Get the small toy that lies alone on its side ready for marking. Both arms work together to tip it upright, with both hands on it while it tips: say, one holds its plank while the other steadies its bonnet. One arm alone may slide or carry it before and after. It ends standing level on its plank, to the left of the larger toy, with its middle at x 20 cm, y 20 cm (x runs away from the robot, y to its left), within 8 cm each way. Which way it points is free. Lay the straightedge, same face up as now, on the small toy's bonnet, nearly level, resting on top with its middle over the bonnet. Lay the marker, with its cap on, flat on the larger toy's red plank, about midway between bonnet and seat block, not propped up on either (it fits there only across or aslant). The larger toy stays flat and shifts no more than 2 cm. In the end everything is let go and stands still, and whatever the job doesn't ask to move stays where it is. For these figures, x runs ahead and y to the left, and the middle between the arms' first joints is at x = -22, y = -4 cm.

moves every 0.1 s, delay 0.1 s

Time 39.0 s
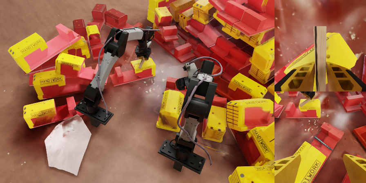C547 R566721473472566570593501536079 L513752558508597525595500469018

L495517496
L495515496
L495514496
L495511496498500501533
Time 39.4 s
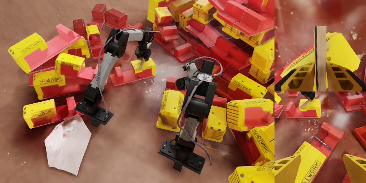C547 R566721473472566570593501536079 L513755558508597525595500469018

L495510496498500501533
L495509496498500501520
L495509497
L495509497
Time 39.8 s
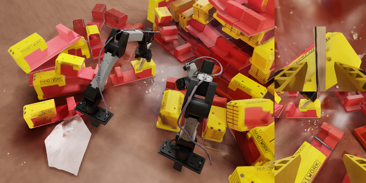C547 R566721473472566570593501536079 L513755558508597525595500469049

L495509497
L495495497
L495481498
L494462496
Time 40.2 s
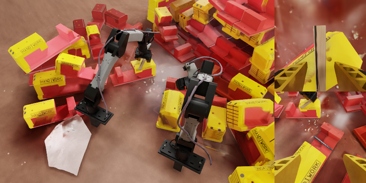C547 R566721473472566570593501536079 L512756557507597523595501468049

L494444499
L490428501506499496500
L485415501510499494500
L472412493510499494508
